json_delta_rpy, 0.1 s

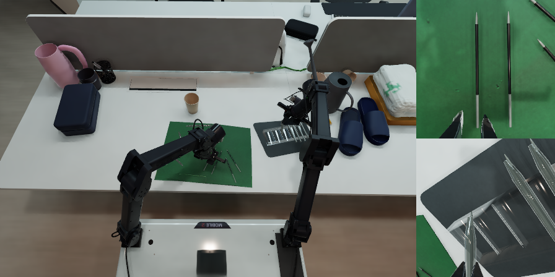R 469 -330 97, 5 35 -94, -42 -84 -33, 8. L 311 16 60, 17 -8 -98, -46 -89 -1, 17. Camera -102 11 958, 49 0 -87, 0 -100 0

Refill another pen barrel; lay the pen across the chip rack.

{"right": {"position": {"x": 2.5, "y": -4.8, "z": -2.3}, "rotation": {"roll": -2.2, "pitch": -1.4, "yaw": 3.1}, "grip": 0.00}}
